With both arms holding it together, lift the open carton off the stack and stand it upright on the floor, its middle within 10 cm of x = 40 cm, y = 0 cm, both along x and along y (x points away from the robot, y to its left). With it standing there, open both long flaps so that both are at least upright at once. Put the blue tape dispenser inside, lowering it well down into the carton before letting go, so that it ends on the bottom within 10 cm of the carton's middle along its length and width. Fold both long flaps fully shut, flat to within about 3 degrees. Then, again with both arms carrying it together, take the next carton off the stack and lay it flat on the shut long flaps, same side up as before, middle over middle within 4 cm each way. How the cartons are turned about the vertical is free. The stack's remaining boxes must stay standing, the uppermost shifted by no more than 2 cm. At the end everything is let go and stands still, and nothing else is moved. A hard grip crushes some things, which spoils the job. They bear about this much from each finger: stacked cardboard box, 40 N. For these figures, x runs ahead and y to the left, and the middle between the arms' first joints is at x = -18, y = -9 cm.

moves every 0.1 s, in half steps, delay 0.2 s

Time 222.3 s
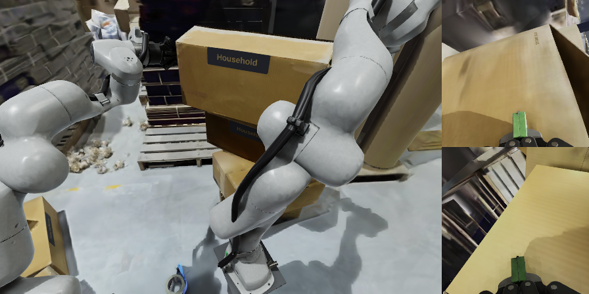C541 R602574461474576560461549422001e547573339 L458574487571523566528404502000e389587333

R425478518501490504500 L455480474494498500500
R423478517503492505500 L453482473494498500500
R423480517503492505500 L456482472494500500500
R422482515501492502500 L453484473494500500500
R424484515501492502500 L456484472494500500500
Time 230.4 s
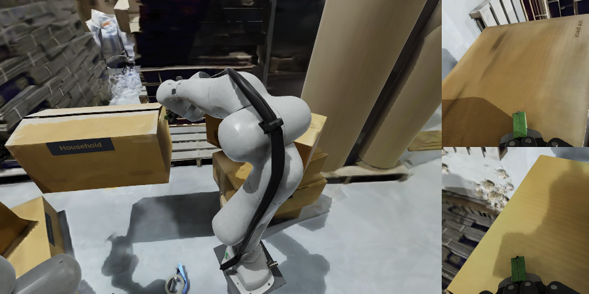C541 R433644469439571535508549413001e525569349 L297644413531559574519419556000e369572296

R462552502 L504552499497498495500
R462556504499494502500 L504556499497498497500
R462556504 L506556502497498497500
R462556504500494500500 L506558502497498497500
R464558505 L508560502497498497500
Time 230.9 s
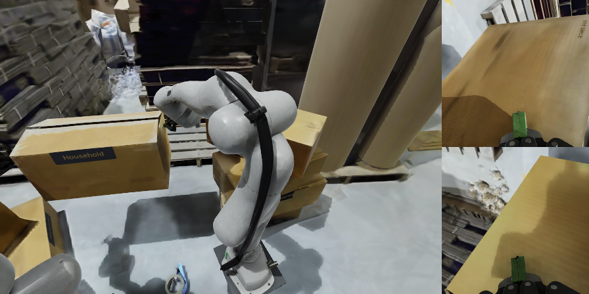C541 R428659471438572532511549413001e518570357 L294659411529562573516422560000e366573299

R464558505 L508560502497498497500
R465558507499496502500 L509560504497498497500
R465558505500494500500 L511560505497500495500
R467560506500494500500 L511562505497500495500
R467560506 L511560505497498497500
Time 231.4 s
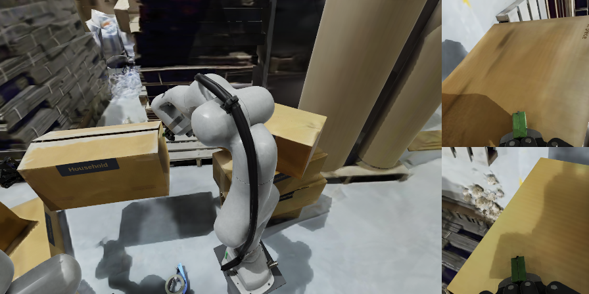C541 R424676474439573531514549414001e507573366 L292676409527565571513425564000e361576304

R467560506500496500500 L513560505497498497500
R471560507 L517560506497498497500
R472560505500496500500 L515562506499498498500
R474560504502496501500 L517562506499498498500
R476562506501496498500 L519562507497498497500
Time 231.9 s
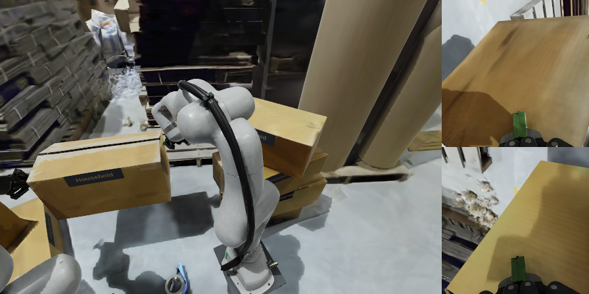C541 R421694477440574530517548414001e497579376 L291694407525568569510428568000e355579310

R476562504 L519562507
R477562502500496500500 L517562506499498498500
R478562498502496501500 L519562505499498498500
R480562499500498500500 L521562506499498498500
R482564497500498500500 L522562504499498498500
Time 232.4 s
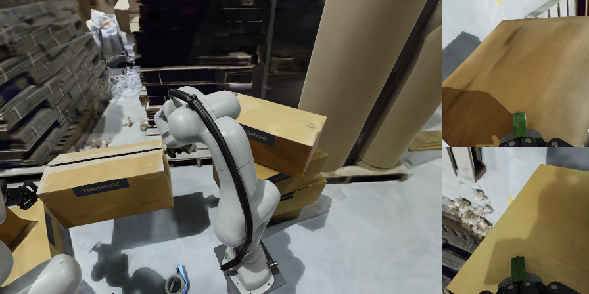C541 R419712479442576530520549415001e488587385 L292712406523571567508430571000e350585316

R482564497502498499500 L522564504499500498500
R483564494 L522564504498500499500
R483562494500498500500 L522562504499498498500
R484562490 L522562502499498498500
R484562490500498500500 L522562502499500498500
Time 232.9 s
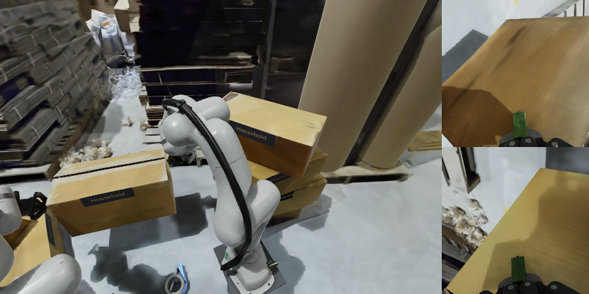C541 R420730479445578530522549415001e481596392 L294730403521573565506433574000e344592322

R485562488 L522562502498498499500
R485564488502498501500 L523562500
R485564486 L523562500498498499500
R488564484502498501500 L522562502
R486562484 L523564500499500498500
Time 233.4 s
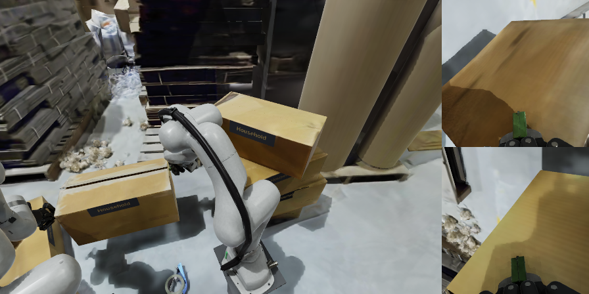C541 R421747478446579531523549416001e475607397 L297747399519576563504436576000e339600328

R488562484500498500500 L525562500501500498500
R486564484 L523562498498498499500
R488564482500498500500 L523562500
R486562482 L523564500498500499500
R486562482 L520564501
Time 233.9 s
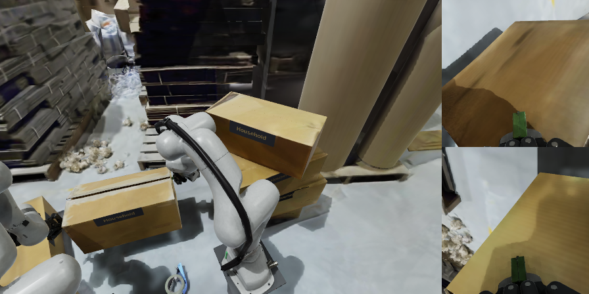C541 R423765475448580531524548416001e470618400 L299764395517578560503438579000e333611333

R486564482502498501500 L521562499500498500500
R488566482 L523562500
R486560484 L522560502500500500500
R486556484 L520558503499500498500
R485544486 L519546507
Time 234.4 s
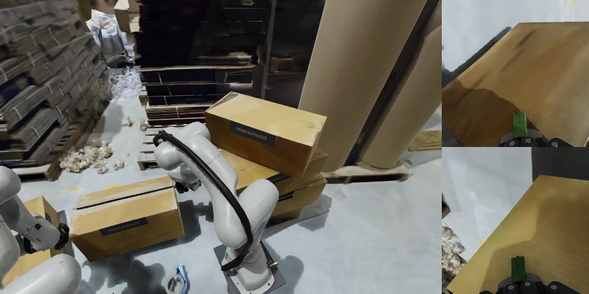C541 R424782472449580531525548416001e465631401 L301782391515579559502440580000e329622336

R485538486 L519536507
R482526489 L516524510
R482522491 L518520511
R484516490 L518516511502500499500
R484514490 L518514511
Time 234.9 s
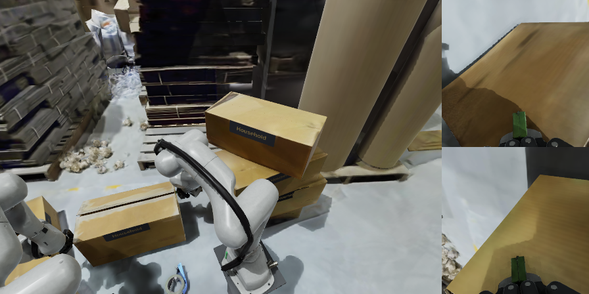C541 R425792471449580532524549416001e463639402 L302791390514580558501441581000e327631338

R484514490500498500500 L516514510
R482514491 L515514512
R482514489 L515514512
R484514490 L515512512
R484508492 L515506514
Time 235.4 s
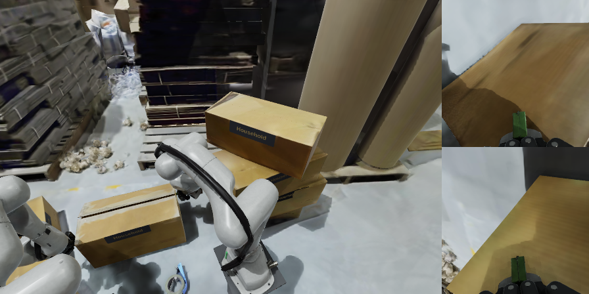C541 R425796470450580532525549416001e463643402 L303796389514580558501441581000e327635339

R482508491 L515508512
R482508491 L515510512
R484508492 L515508512
R482510491 L513508514
R482510491 L513508514
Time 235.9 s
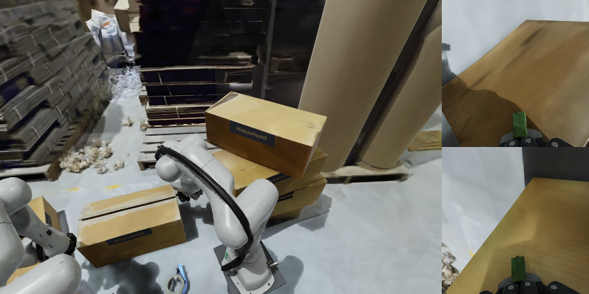C541 R425799470450580532525549416001e463645402 L303799389514580558501441581000e326637339

R484508492 L515508512
R484504490 L514506510
R484504490 L514504508
R484504490 L514504508
R484504490 L514504508
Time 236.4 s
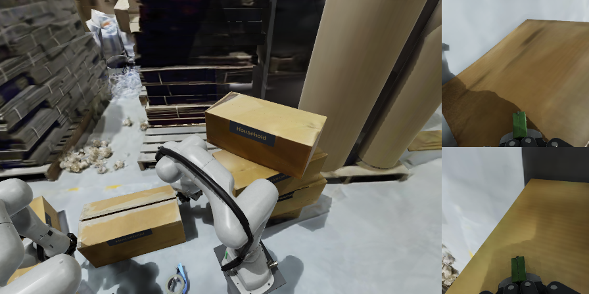C541 R425799470450580532525549416001e463646403 L303799390514580559501441581000e326638339

R484504490 L514504508
R484504490 L514504508
R484504490 L514504508
R484504490 L514504508
R484504490 L514504508
R484504490 L514504508
R484504490 L514504508
R484504490 L514504508
R495504495 L496504501496502493514
R504504501 L477504494491500487507
R515504504 L464498503485498479510
R527504509 L461490508482496475500
R532500512 L477484523478496472508
R530498512 L487482528477496471500
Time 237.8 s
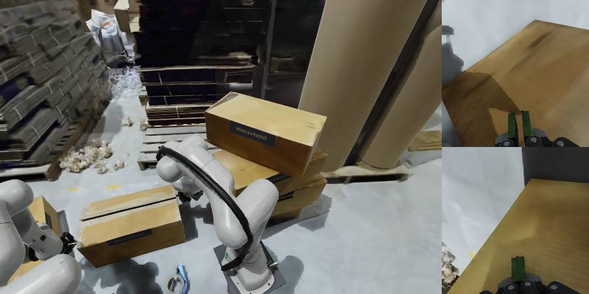C541 R427800471449580531525549416001e464646404 L297798390523582552492448585013e327640340

R529498510 L492480531477496471507
R529500510 L488480530477496471500
R517500506 L482480528478496472506
R506500502 L485482527478498474500
L492490516486500484500
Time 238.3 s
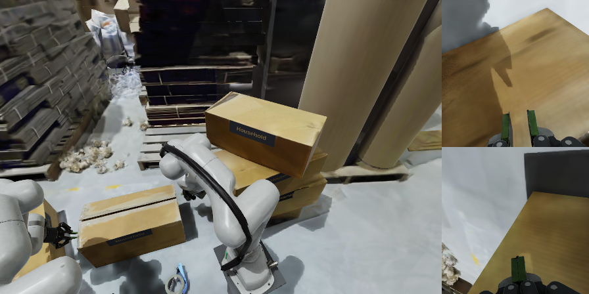C541 R434800474448580531525549416001e466646406 L294792398543582538477470592020e330643344

L492492514489498487500
R504500499 L495492513488496484500
L492488516488498484500
L491492512490500489500
L496496507492498492506
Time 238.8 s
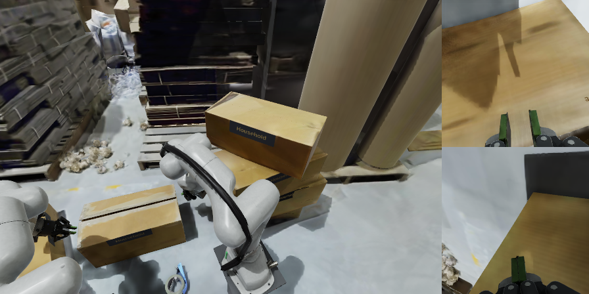C541 R433800474449580531525549416001e466646406 L292789403554579529471485594024e329649344

L496494509492498490506
L493492511492500490505
L491492510492500490500
L494496507493500494500
L497498503
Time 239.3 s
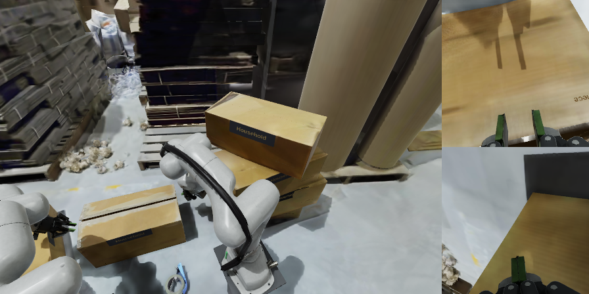C541 R433799474449580531525549416001e466646406 L291787406561575526469493595030e328655342

hold
hold
hold
L507512496496498499500
L517522492
L522514495
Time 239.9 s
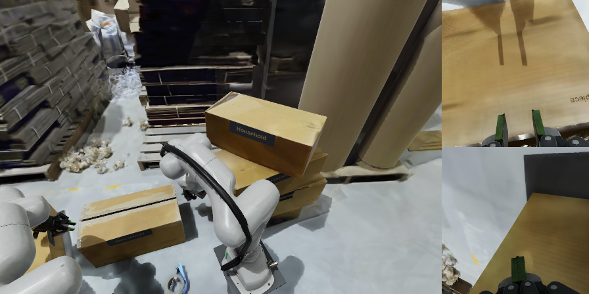C541 R433799474449580531525549416001e466646406 L291787406561575524468495595030e328657342

L521496506
L520478509
L521478508
L521484506
L521484506
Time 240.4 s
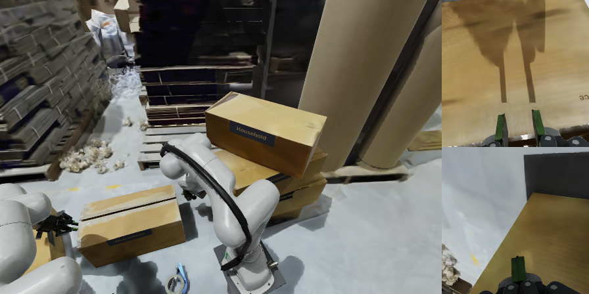C541 R433799474449580531525549416001e466646406 L297786406562575524468496595030e330654344

L521480506
L521480506
L519478507
L523476508
L521462508
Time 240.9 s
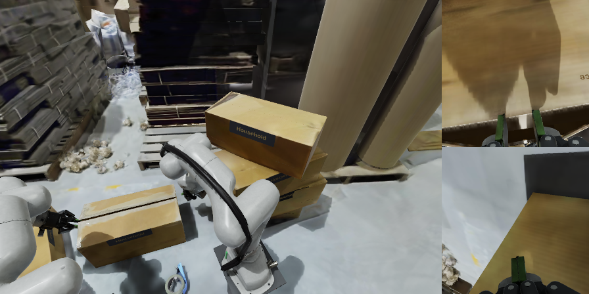C541 R433799474449580531525549416001e466646406 L301782408561575524468496595030e332646346

L517452505
L514448504
L514452502
L514474502
L506492500
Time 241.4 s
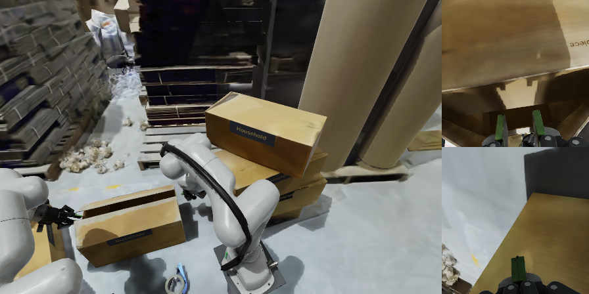C541 R433799474449580531525549416001e466646406 L304771409561575524468495595030e334637346

L499504496
L499504498
hold
hold
R503474490497502495500 L491504525503500505500
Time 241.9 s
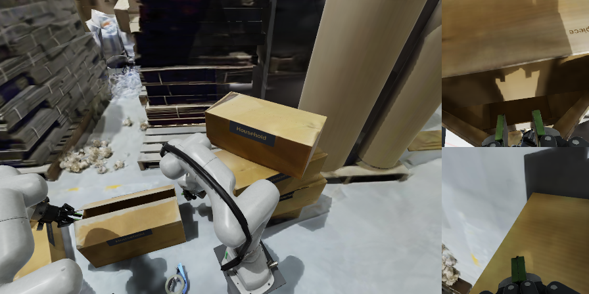C541 R433799474449580531525549416001e466643405 L305770409561575524468496595030e335635346

R505448483493504488500 L482506547508500508500
R503426474491506485500 L479498563512500509500
R501428471493504486500 L482492561513498507500
R506458477494502490500 L489496543509498506500
R508456479494502492500 L491488541507500504500
R508446479494504492500 L490478547508500502500
